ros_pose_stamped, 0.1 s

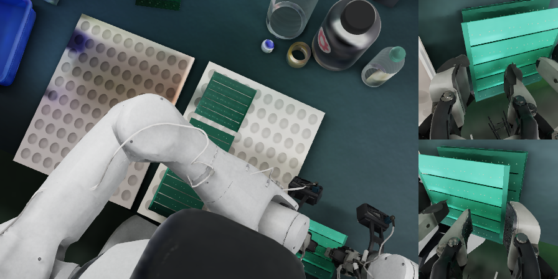R 225 -270 63, 2 36 -93, -1 -93 -36, 36. L 222 -186 60, 1 -36 -93, -2 -93 36, 37. Camera 181 18 1255, 14 6 -99, 41 -91 0
right_pose: {position: {x: 0.2246, y: -0.2700, z: 0.0634}, orientation: {x: -0.983, y: 0.009, z: -0.007, w: 0.181}}
right_gripper: {position: 0.0357}
left_pose: {position: {x: 0.2223, y: -0.1863, z: 0.0599}, orientation: {x: 0.983, y: -0.008, z: 0.005, w: 0.181}}
left_gripper: {position: 0.0366}

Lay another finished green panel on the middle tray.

right_pose: {position: {x: 0.2184, y: -0.2392, z: 0.0645}, orientation: {x: -0.982, y: 0.002, z: -0.003, w: 0.187}}
right_gripper: {position: 0.0350}
left_pose: {position: {x: 0.2172, y: -0.1652, z: 0.0638}, orientation: {x: 0.982, y: -0.010, z: 0.002, w: 0.191}}
left_gripper: {position: 0.0351}
